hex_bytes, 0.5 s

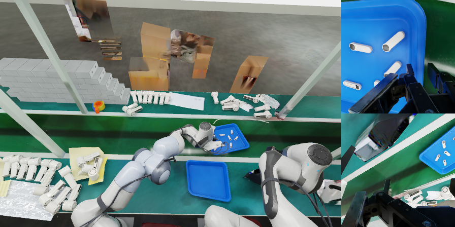R 594 750 366, 27 88 39, -81 -1 58, 88. L 352 1113 650, 30 94 16, -92 33 -22, 28. Camera 1149, 3 75 66, 100 -3 0

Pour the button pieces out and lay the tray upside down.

8008008008008008000008087FF872800800800AE9
